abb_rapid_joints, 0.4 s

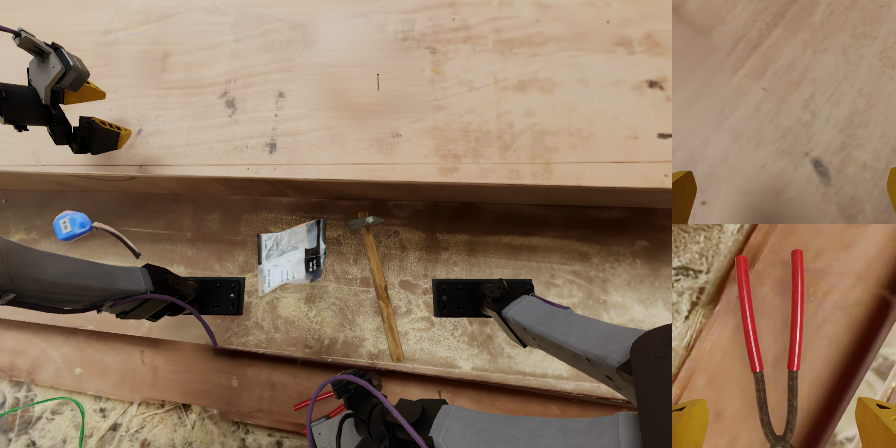R joints 126 97 43 -7 2 15, -211 -16 55, -26 42 -87, 92 38 -9, 72. L joints 35 103 84 -69 40 86, 337 417 193, 39 -51 -77, -79 -62 1, 93. Camera 59 -3 616, 17 1 -98, 1 -100 -1
T_ROB_R: MoveAbsJ [126.5,96.7,43.3,-7.1,2.3,15.2], vmax, fine, tool0;
T_ROB_R: g_MoveTo 72.1;
T_ROB_L: MoveAbsJ [35.0,103.3,84.1,-68.9,39.6,85.6], vmax, fine, tool0;
T_ROB_L: g_MoveTo 92.7;

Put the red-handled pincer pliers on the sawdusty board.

T_ROB_R: MoveAbsJ [129.4,97.4,45.2,-14.3,5.6,12.9], vmax, fine, tool0;
T_ROB_R: g_MoveTo 70.9;
T_ROB_L: g_MoveTo 93.0;
